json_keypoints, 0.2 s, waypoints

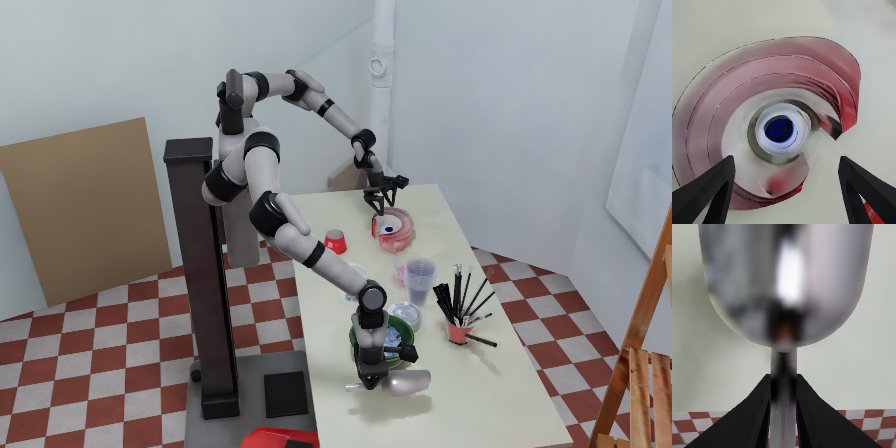R 277 -558 101, 0 -2 -100, 2 -100 2, 15. L 456 161 126, 28 -25 -93, -66 -75 0, 66. Camera 63 -1591 1285, 11 82 -56, 99 -13 0
{"right": {"points": [277.4, -555.7, 220.6, 276.5, -540.2, 100.4, 277.2, -575.0, 100.9]}, "left": {"points": [422.6, 190.7, 237.1, 428.0, 128.8, 125.8, 485.0, 193.2, 125.9]}}

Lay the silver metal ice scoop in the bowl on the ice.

{"right": {"points": [296.7, -500.8, 214.1, 296.7, -490.8, 94.1, 296.8, -510.8, 94.1]}, "left": {"points": [422.6, 190.9, 237.0, 428.5, 128.2, 126.2, 484.7, 193.3, 125.8]}}
